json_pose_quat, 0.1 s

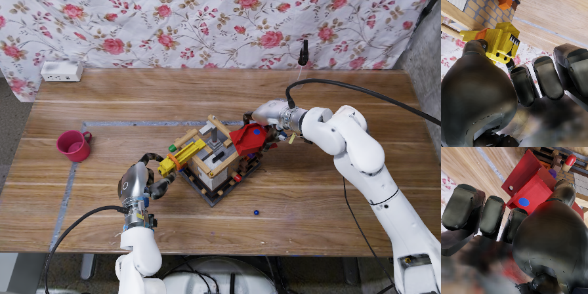R 585 -104 249, -8 20 -98, -93 -37 0, 72, tips -6 -131 242, -9 -222 241, 9 -150 145, 31 -152 139, 49 -153 126. L 512 145 207, 63 -53 -57, 65 76 1, 34, tips -34 150 227, -34 196 225, -17 159 128, 3 163 122, 21 171 111. Camera 109 -12 1041, 49 1 -87, 2 -100 0
{"right": {"position": [0.585, -0.104, 0.249], "rotation": [0.062, -0.823, 0.557, 0.091], "gripper": 0.072, "thumb": [-0.006, -0.131, 0.242], "index": [-0.009, -0.222, 0.241], "middle": [0.009, -0.150, 0.145], "ring": [0.031, -0.152, 0.139], "little": [0.049, -0.153, 0.126]}, "left": {"position": [0.512, 0.145, 0.207], "rotation": [0.438, 0.308, 0.830, -0.154], "gripper": 0.034, "thumb": [-0.034, 0.150, 0.227], "index": [-0.034, 0.196, 0.225], "middle": [-0.017, 0.159, 0.128], "ring": [0.003, 0.163, 0.122], "little": [0.021, 0.171, 0.111]}}

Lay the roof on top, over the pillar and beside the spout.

{"right": {"position": [0.598, -0.078, 0.260], "rotation": [0.059, -0.844, 0.527, 0.083], "gripper": 0.028}, "left": {"rotation": [0.438, 0.309, 0.830, -0.154], "gripper": 0.000, "thumb": [-0.034, 0.149, 0.227]}}
